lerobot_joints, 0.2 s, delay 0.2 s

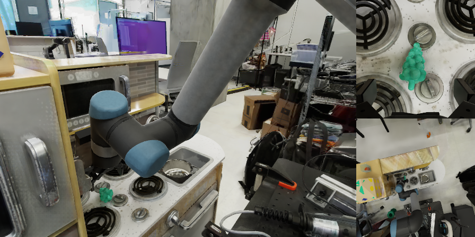R joints -177 -38 98 -172 -98 5, 704 140 98, 37 -11 -92, -7 -99 9, 85. Camera 225 394 496, 60 -71 -36, -76 -65 3
{"j1.pos": -176.8, "j2.pos": -38.3, "j3.pos": 98.5, "j4.pos": -172.2, "j5.pos": -97.9, "j6.pos": 4.7, "grip.pos": 100}

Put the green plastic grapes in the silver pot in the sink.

{"j1.pos": -176.5, "j2.pos": -37.8, "j3.pos": 98.6, "j4.pos": -172.8, "j5.pos": -98.3, "j6.pos": 4.6, "grip.pos": 100}
